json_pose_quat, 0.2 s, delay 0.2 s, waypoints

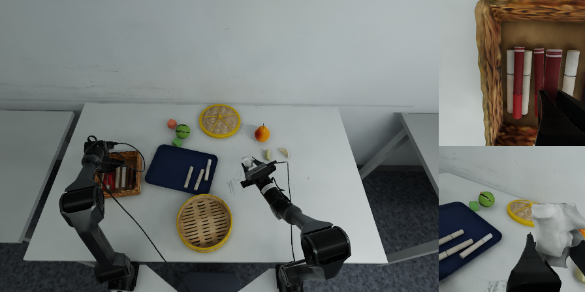R 377 -155 179, 87 43 -23, 47 -87 16, 43. L 388 427 72, 10 14 -99, 15 -98 -12, 13. Camera -103 -31 1045, 54 -1 -84, 1 -100 2
{"right": {"position": [0.377, -0.155, 0.179], "rotation": [0.092, -0.748, -0.240, -0.612], "gripper": 0.043}, "left": {"position": [0.388, 0.427, 0.072], "rotation": [0.066, -0.994, -0.073, -0.055], "gripper": 0.013}}

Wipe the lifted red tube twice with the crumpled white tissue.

{"right": {"position": [0.377, -0.156, 0.181], "rotation": [0.090, -0.747, -0.239, -0.614], "gripper": 0.038}, "left": {"position": [0.388, 0.433, 0.052], "rotation": [0.070, -0.993, -0.072, -0.059], "gripper": 0.000}}
